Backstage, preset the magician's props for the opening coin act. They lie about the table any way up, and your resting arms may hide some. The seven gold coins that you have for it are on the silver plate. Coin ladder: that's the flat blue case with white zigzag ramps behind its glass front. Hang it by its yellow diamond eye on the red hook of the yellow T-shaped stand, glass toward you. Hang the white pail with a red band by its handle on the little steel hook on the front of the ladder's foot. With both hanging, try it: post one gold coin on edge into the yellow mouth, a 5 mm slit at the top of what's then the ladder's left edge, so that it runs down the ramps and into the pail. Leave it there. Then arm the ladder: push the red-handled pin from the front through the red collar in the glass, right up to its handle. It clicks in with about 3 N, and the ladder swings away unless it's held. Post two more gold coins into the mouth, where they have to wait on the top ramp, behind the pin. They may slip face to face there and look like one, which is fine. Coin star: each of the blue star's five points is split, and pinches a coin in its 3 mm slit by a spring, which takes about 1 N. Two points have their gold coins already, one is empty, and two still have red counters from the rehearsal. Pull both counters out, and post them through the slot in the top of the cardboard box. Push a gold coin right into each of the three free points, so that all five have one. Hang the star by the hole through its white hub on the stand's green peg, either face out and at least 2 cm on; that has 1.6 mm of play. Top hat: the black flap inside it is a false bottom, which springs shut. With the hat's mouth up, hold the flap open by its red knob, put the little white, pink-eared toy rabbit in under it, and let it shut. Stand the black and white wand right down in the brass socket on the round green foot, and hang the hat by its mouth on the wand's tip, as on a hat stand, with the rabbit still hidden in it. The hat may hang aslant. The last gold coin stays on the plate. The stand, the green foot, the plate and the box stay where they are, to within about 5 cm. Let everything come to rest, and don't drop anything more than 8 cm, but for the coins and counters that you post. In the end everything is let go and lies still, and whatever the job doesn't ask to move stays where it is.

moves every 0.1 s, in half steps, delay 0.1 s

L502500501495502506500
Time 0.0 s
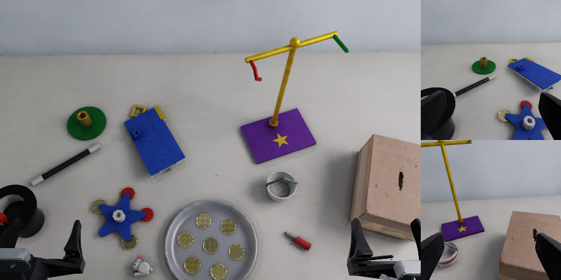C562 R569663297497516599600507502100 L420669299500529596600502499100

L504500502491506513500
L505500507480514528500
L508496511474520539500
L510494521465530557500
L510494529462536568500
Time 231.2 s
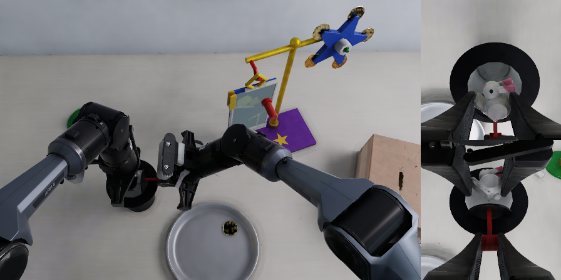C562 R467688326429570501501500600016 L451686326500600501501499600035

R500500500500500500504
hold
R500500500500500500490
L499502497
R500500500500500500504 L500506500
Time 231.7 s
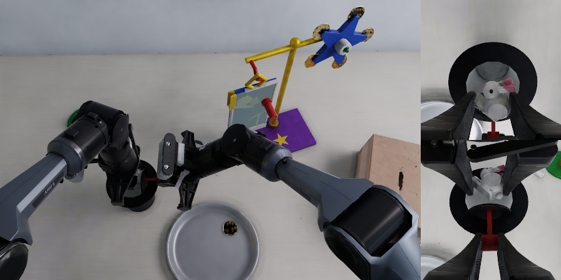C562 R467688326429570501501500600016 L451686326500600501501499600035

L500512500
R500500500500500500490 L502518501
L502528501
R500500500500500500504 L502536501500498500490
L502540501
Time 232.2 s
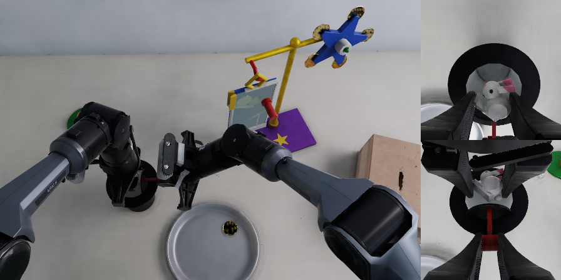C562 R467688326429570501501500600016 L451688326499600499501501600035

R500498500500500500490 L502540501
L502536501
R500500500500500500504 L502532501
L503524499
R500500500500500500490 L501518498
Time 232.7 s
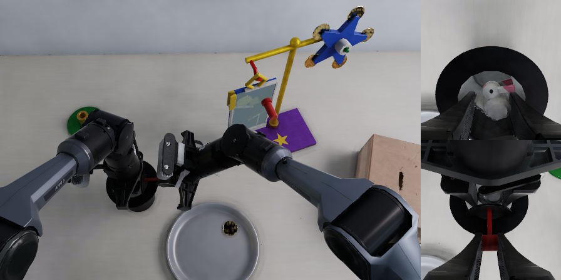C562 R467688326429570501501500600016 L451694327499600500500500600035

L502512496
R500500500500500500504 L502510496
L502508496
R500500500500500500490 L502508496
L502508496
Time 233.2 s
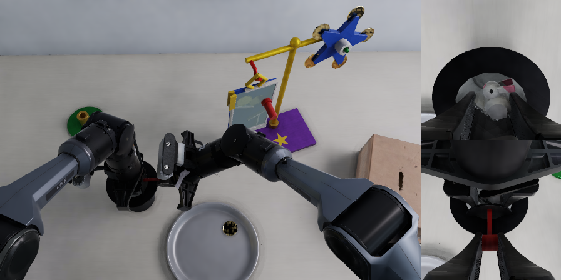C562 R467688326429570501501500600015 L451695326499600500500500600035

R500500500500500500504 L501506498
hold
R499500502500500500490
hold
R500500500500500500504
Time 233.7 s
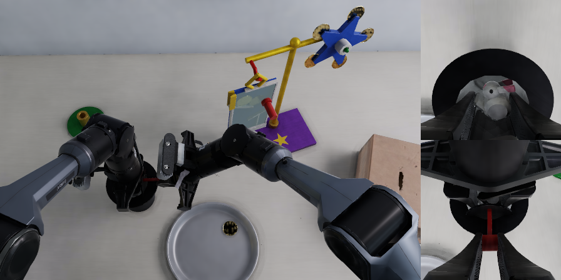C562 R467688326429570501501500600015 L451696326499600500500500600035

L500500500500500500514
R500500500500500500490 L500500500500500500505
hold
R500500500500500500504
hold
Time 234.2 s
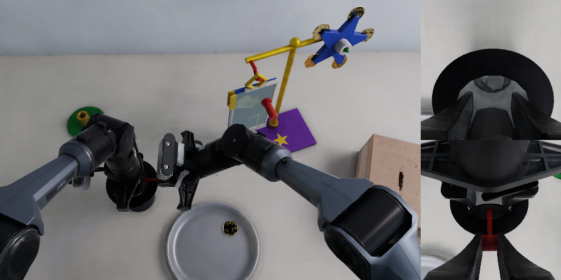C562 R467688326429570501501500600015 L451696326499600500500500600040

R500500500500500500490
L500496500
R502500501500500500504 L500490500
L500478500
R500500500500500500490 L499468502
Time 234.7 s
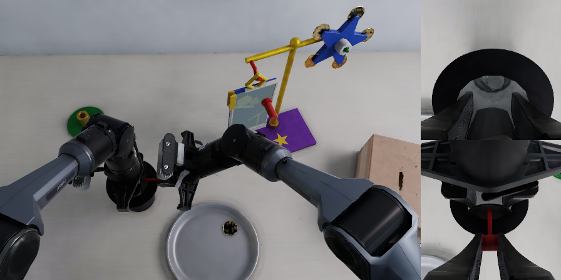C562 R467688326429570501501500600015 L451696326499600500500500600040

R497498501 L498452504
R495496502500500500504 L498442508502500496500
R487494503 L489442517504500493500
R480490504 L480444528503498490500
R471490504500500500490 L465448543505496485500
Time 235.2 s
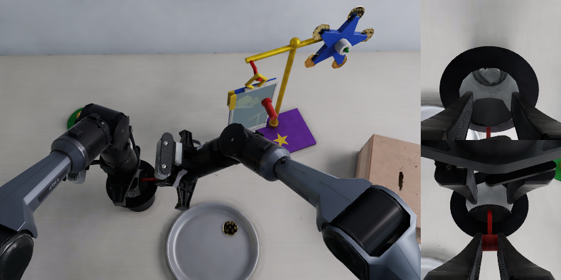C562 R465687326429570500500500600015 L449688329501600500499500600040

R466488506 L456450557507496481500
R464492505500502500504 L442466563508492475500
R462496504 L434480566508488470500
R462500506 L424512563507478463500
R462504506 L417532564509470460500
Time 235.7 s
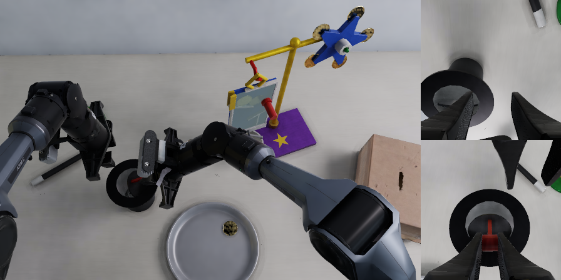C562 R457686326429570500500500600015 L436684340518598504488498599040

R462508506 L407554561512456457500
R462512506 L400570553512446457500
R464516505500502500490 L404568537511446463500
R466520506500502500504 L410560529510450471500
R471520504 L432538520509462482500
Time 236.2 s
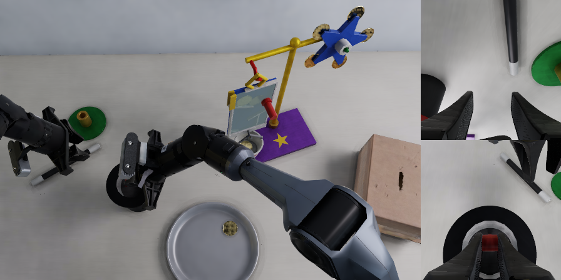C562 R448689326429570499498500600015 L414699349539589523450500586040

R476518504 L453524515508474488500
R484512505499504502490 L476510508505486494500
R490508506 L490502506504494497500
R495504506500504500504 L498498504
R497500505 L501498503
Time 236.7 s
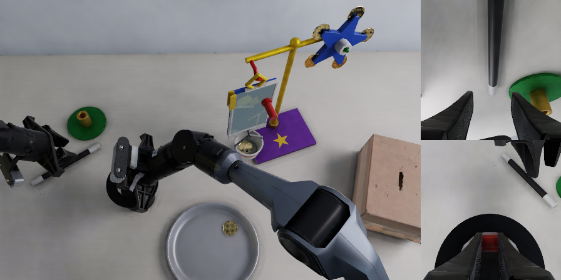C562 R445692326429570499499500600015 L410701351540587528443500582040

R500498504 L501498503
R499498506 L501496503
R499498506 L501496503
R500498504
R500500504
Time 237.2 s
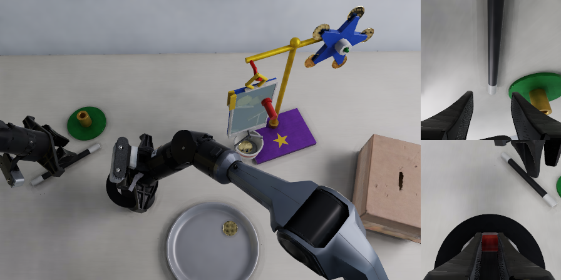C562 R445692326429571499499500600015 L410701351540587528442500582040

R500500504
R500498504
R500500504
hold
hold
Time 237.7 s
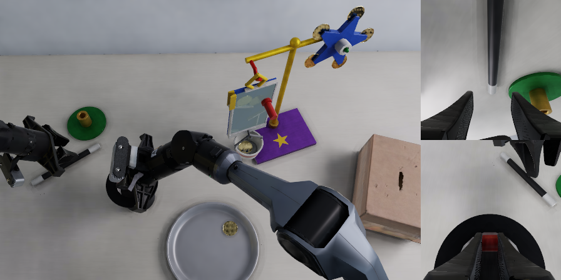C562 R445692326429571500500500600015 L410701351540587529442500582040

R501500503500500500518 L503504504
R501500503500500500518 L506512505
R501498503500500500510 L511526510
L518540513
L524552514
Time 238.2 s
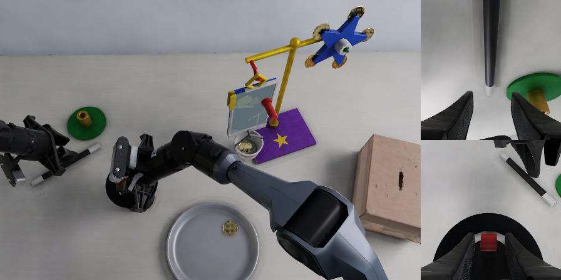C562 R445692326429571500500500600032 L411705353540587530442499581040

L529554514
L523546511
L520536510
L513526504
L510518503
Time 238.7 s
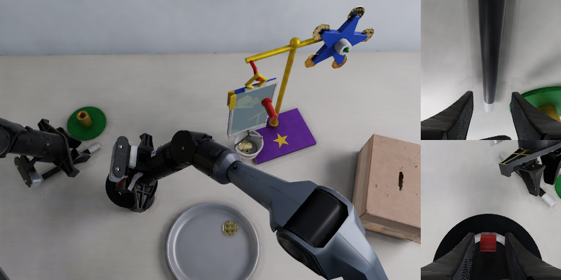C562 R445692326429570500500500600032 L415712355540587530442499581040

L506512501
L507508499
L505508498
L505506498
L505506498
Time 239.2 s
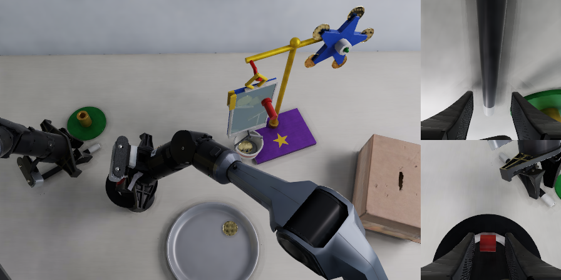C562 R445692326429570500500500600032 L415713355540587529442499581040

L503504499
hold
hold
hold
L501502498499500497466
L501502498499500497466
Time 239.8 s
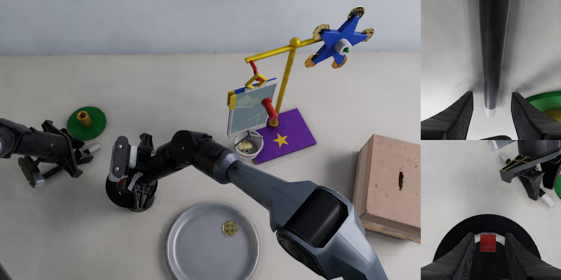C562 R445692326429570500500500600032 L416713355541587529442500581019

L498502499500502500482
L498500499500502500494
L498500499500500500494
L498500499500500500494
R504496500 L498492499
R509490500 L498484499
R522478500 L501468503502502501490
R536468500 L502450505504506504490
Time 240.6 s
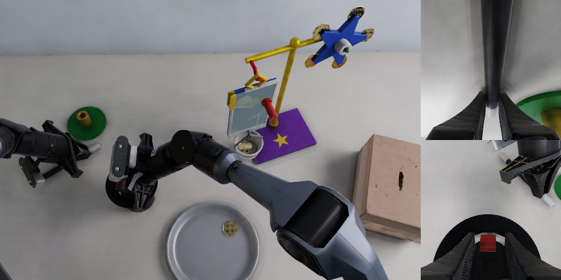C562 R446691326429570500500500600032 L416713355541587528443500582013

R555448496 L505436518516514512490
R568432493 L505428531525520521490
R583416481 L510436547539534535490
R592408472 L510444561549544546490
R601408458 L509450572557550557490
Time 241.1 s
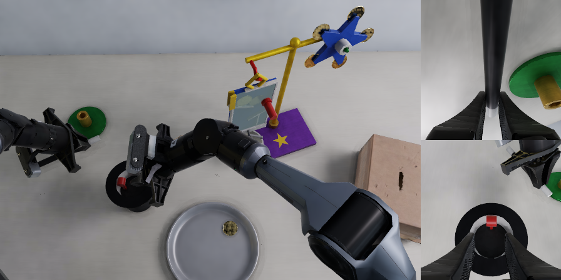C562 R459675324429570501501500600032 L418704360534587536459480589013

R605412449 L510450574560552563490
R596428449 L511452568558554569490
R585444450 L512456562554554571490
R563466462 L514460554549552573490
R545482471 L512462548545550576490
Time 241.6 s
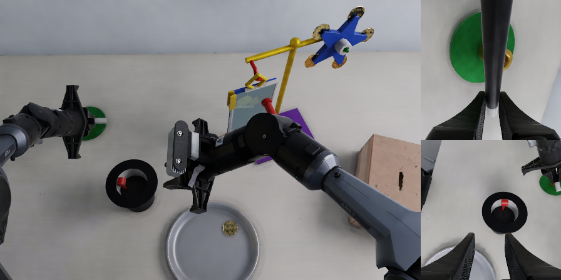C562 R477658315428570501500499600032 L421699372514581557513442580014

R526494484 L508466542542548578490
R514502494 L506466538537548583490
R508504497 L503466530533546587490
R505506498 L505466527529544590490
R505504498 L504468520524540592490
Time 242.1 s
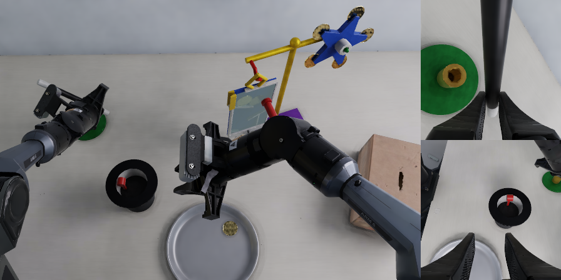C562 R480657313428570500499499600032 L423695379495568573570450551014

R505504498 L502466514522536591490
R504504500 L502466510518530580490
L501464507516524571490
L499468506512516553490
L500472504510510538490
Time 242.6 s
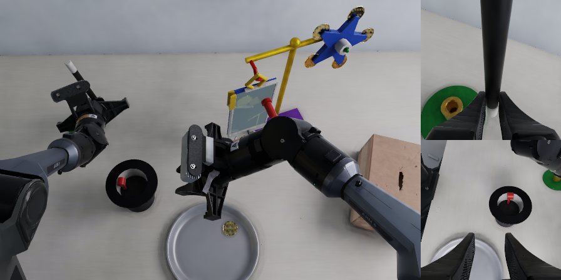C562 R480658313429570500500500600032 L424692380480554582596492528014

L500478504507504521490
L499482502506502510490
L499484502505500503490
L498484504
L498484504506498501490
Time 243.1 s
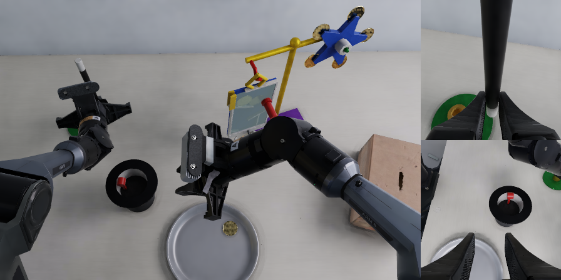C562 R480658313429570500500500600032 L424691380478552583597501525014

L498482504506498501490
L498484504
L501488503
L502490501
L502492501
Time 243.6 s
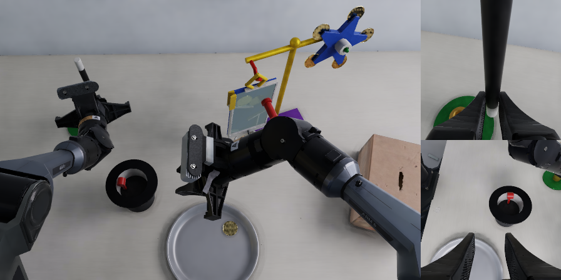C562 R480658313429570500500500600032 L423690381477550583597501526014

L502494501
hold
hold
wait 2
L492500498
L482500496
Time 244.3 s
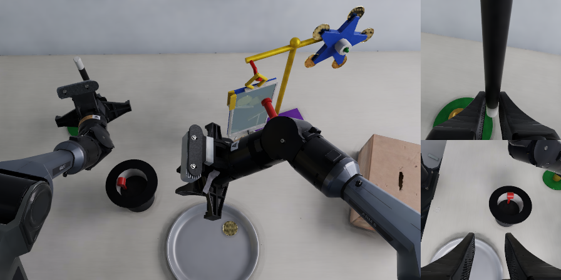C562 R480658313429570500500500600032 L423689381477550584597500526014

L463502493
L447504490
L442512487
L445518484
L463522489496502498490
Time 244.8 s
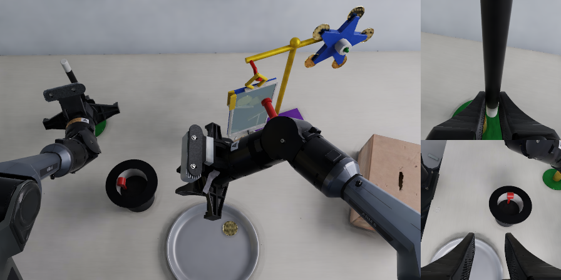C562 R480658313429570500500500600032 L414690378477549584596500526014

L477522493
L487518498
L494518499
L494518499
L493516496
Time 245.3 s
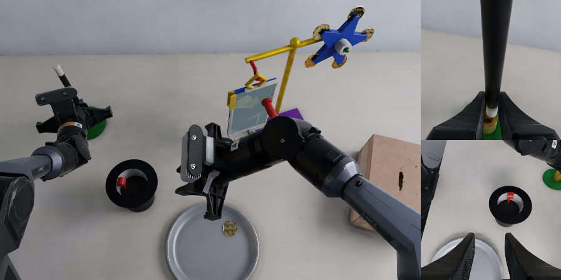C562 R480658313429570500500500600032 L413691378478549584597499525014

L493514496
L492512498
L492512498
L494510499
L496506498
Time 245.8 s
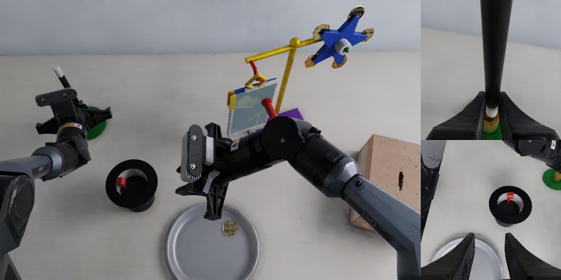C562 R480658313429570500500500600032 L412693378478550584597500526014

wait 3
L500502500
L500504500
L501508498
L501508498497500501490
L501510498
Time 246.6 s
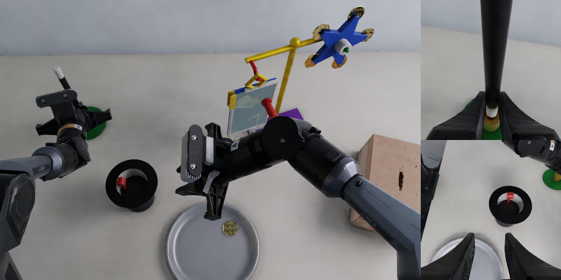C562 R480658313429570500500500600032 L412694378478551583597500525014

L501512498496500500490
L501514498
L501512498
L501510498
L501510498
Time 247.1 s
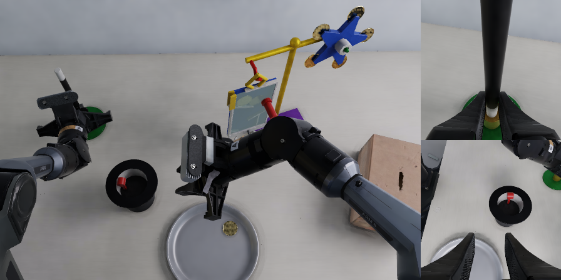C562 R480658313429570500500500600032 L412695378478551583597501525014

L501510498
L501508498
L501506498
L501506498
L501504498
L501504498
L501504498
L501504498
L501504498
L501504498
